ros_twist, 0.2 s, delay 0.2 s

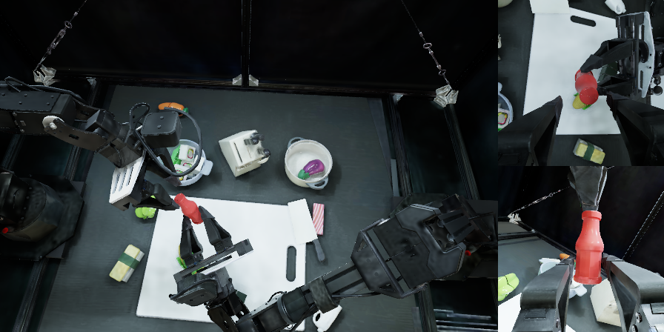R -32 71 188, 86 47 21, 34 -83 45, 29. L -9 103 239, -18 -61 -77, -95 -8 29, 46. Camera -218 -26 787, 44 0 -90, 4 -100 2

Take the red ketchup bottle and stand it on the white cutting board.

right_twist: {linear: {x: 0.000, y: 0.000, z: 0.000}, angular: {x: 0.00, y: 0.00, z: 0.00}}
right_gripper: {position: 0.000}
left_twist: {linear: {x: -0.014, y: -0.017, z: -0.021}, angular: {x: 0.27, y: -0.09, z: -0.02}}
left_gripper: {position: 0.046}
